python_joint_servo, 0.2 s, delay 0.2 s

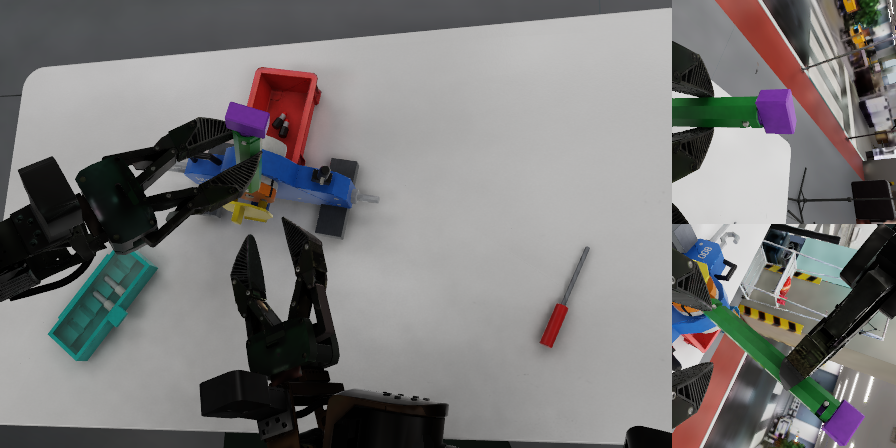R joints -46 -41 88 -126 -41 18 -66, 459 12 208, 94 30 -13, 33 -88 34, 50. L joints -81 60 -88 -119 67 18 4, 530 18 291, 57 -73 -38, -82 -53 -21, 27. Camera 308 -204 862, 23 20 -95, 5 -98 -20
right.servo_j([-0.806, -0.713, 1.536, -2.200, -0.716, 0.308, -1.153])
right.gripper.move(0.050)
left.servo_j([-1.410, 1.052, -1.543, -2.081, 1.175, 0.315, 0.068])
left.gripper.move(0.027)

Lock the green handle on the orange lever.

left.servo_j([-1.489, 0.927, -1.560, -2.111, 1.186, 0.521, 0.182])
left.gripper.move(0.000)
